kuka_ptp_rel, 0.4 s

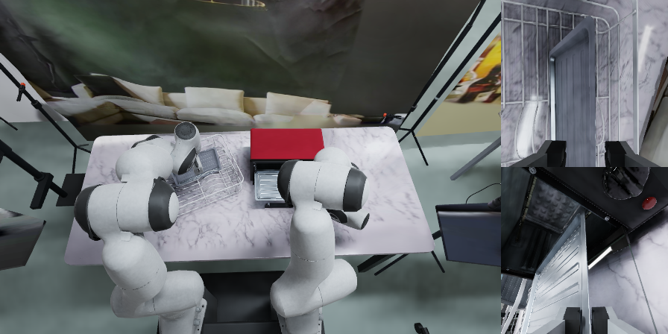R joints 17 26 -44 -151 105 104 -51, 404 -291 83, 61 65 -46, -3 -56 -83, 8. L joints 6 11 -8 -134 24 159 -90, 565 188 190, 27 11 -96, 89 34 29, 28. Camera -113 -40 1241, 50 -2 -87, -4 -100 0

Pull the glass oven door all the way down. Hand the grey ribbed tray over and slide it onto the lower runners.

R: PTP_REL {A1 -0.03, A2 0.65, A3 0.61, A4 1.45, A5 0.51, A6 0.17, A7 0.97}
R: GRIP(0.0)
L: GRIP(30.4)
